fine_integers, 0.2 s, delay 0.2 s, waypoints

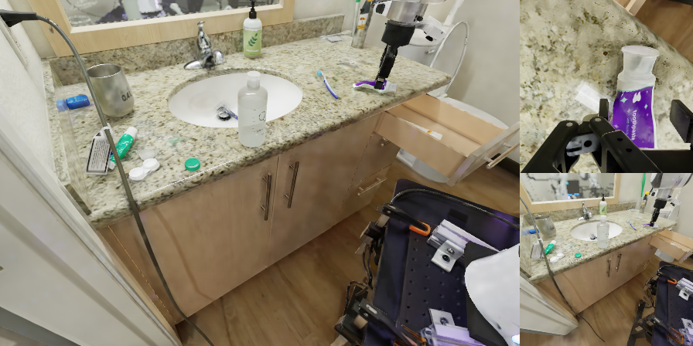R 328 -515 28, 0 3 -100, -10 99 3, 62. Camera 303 325 366, 32 -63 -71, -88 -48 3
32847,-51546,2841,1629,-31343,-473,6177

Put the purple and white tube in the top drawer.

32766,-51996,1854,1614,-31343,-67,2160
